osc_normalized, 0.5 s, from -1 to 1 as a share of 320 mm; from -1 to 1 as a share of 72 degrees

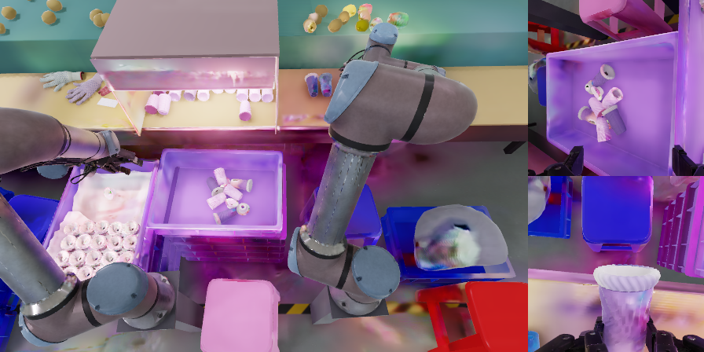R 646 -427 109, 10 0 -100, -3 100 0, 42. L 478 427 0, 4 -63 -77, 5 77 -63, 88. Camera -150 -45 937, 51 -1 -86, -6 -100 -2

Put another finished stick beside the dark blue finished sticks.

[0.126, -0.101, -0.137, -0.003, -0.002, -0.023, 0.95, -0.023, -0.136, -0.059, 0.058, 0.079, 0.103, -1.00]
